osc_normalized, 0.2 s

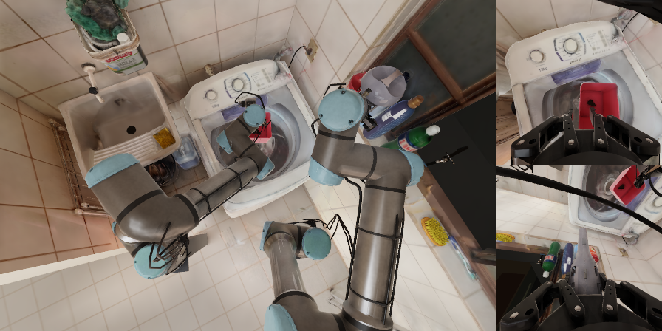R 397 -394 401, 36 -59 -72, 85 52 0, 62. L 544 -107 6, 31 -3 -95, -4 -100 2, 39. Camera 102 -8 993, 24 -7 -97, -10 -99 5

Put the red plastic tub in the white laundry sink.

[0.004, 0.004, -0.004, 0.000, 0.000, 0.012, 0.49, 0.001, -0.002, -0.004, 0.000, 0.000, 0.000, 0.11]
